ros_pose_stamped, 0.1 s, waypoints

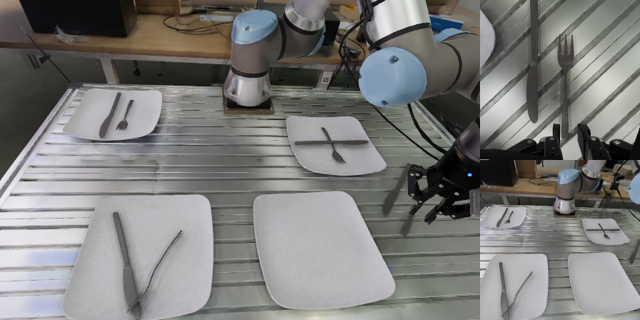R 473 314 57, 0 0 -100, 68 73 0, 24. Camera 748 -104 483, -70 10 -71, 6 100 7
pose: {position: {x: 0.4732, y: 0.3144, z: 0.0574}, orientation: {x: -0.367, y: -0.930, z: 0.000, w: 0.002}}
gripper: {position: 0.0241}

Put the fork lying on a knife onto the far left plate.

pose: {position: {x: 0.4640, y: 0.3217, z: 0.0429}, orientation: {x: -0.371, y: -0.929, z: 0.001, w: -0.001}}
gripper: {position: 0.0238}
